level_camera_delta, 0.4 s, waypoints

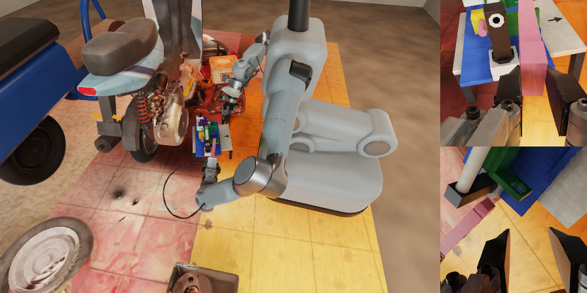R 26 858 905, -27 89 -36, 64 45 63, 31. L -40 912 692, 3 36 93, 99 8 -7, 18. Camera 1126, 0 76 65, 100 0 0

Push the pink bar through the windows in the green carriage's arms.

R499500500500500500501 L528556514513483492482
